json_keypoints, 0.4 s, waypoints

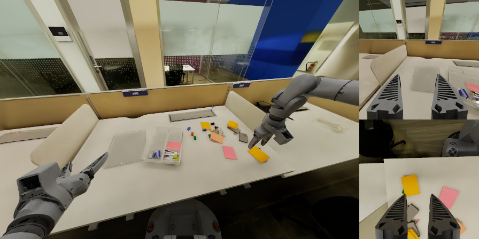R 453 -463 103, 8 -12 -99, -20 97 -13, 79. L 285 411 234, 86 32 -39, 35 -94 0, 119. Base. Camera 56 27 631, 78 0 -62, 0 -100 0
{"right": {"points": [443.5, -448.3, 222.3, 462.7, -510.5, 110.0, 442.9, -414.5, 97.0]}, "left": {"points": [181.9, 371.6, 281.1, 309.7, 345.4, 233.7, 260.6, 475.8, 234.1]}, "base": [0.0, 0.0, 0.000]}

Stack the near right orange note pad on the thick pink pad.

{"right": {"points": [438.8, -475.4, 216.9, 462.9, -539.7, 106.4, 432.5, -445.3, 90.5]}, "left": {"points": [182.9, 370.8, 280.4, 310.8, 345.0, 233.2, 261.4, 475.3, 233.6]}, "base": [-0.1, -0.2, 0.000]}
